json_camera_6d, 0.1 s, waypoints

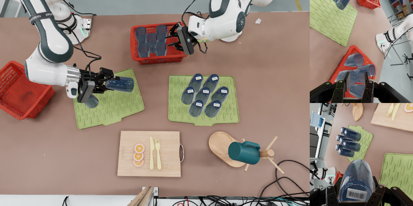R -187 -93 883, 78 7 62, -52 62 59, 67. L 72 -313 926, -68 -5 73, -39 -81 -43, 36. Camera 1040, -3 -35 -93
{"right": {"position": [-0.187, -0.093, 0.883], "rotation": [0.342, 0.781, -0.522, -0.521, 0.620, 0.586], "gripper": 0.067}, "left": {"position": [0.072, -0.313, 0.926], "rotation": [-0.615, 0.578, -0.536, -0.391, -0.814, -0.430], "gripper": 0.036}}

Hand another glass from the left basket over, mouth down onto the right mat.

{"right": {"position": [-0.215, -0.078, 0.888], "rotation": [0.443, 0.760, -0.475, -0.627, 0.641, 0.442], "gripper": 0.027}, "left": {"position": [0.076, -0.332, 0.951], "rotation": [-0.742, 0.481, -0.467, -0.417, -0.877, -0.240], "gripper": 0.036}}
